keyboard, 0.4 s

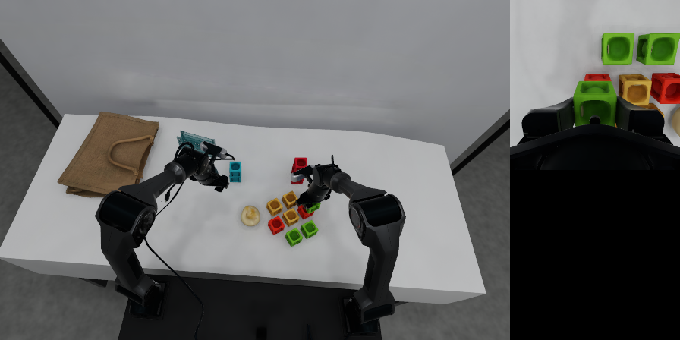R 215 999 452, -2 100 4, -89 0 -46, 44. L -127 926 491, 10 97 23, -91 0 42, 66. Camera 1101, 1 86 50, 100 -2 0

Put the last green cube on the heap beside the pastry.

R> a2 f14 s1 x16
